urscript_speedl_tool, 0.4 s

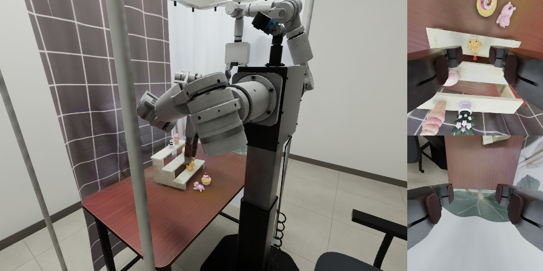R 208 160 1343, -2 100 -3, -80 0 60, 101. L -77 520 1041, -12 99 3, -30 -1 -95, 69. Camera 651, 0 34 94, 100 0 0

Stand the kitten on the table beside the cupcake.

speedl(in_tool([0.000, 0.000, 0.000, 0.00, 0.00, 0.00]), a=5) # right
rq_move(0) # right
speedl(in_tool([0.010, -0.001, 0.035, 0.00, -0.01, 0.00]), a=5) # left
rq_move(83) # left
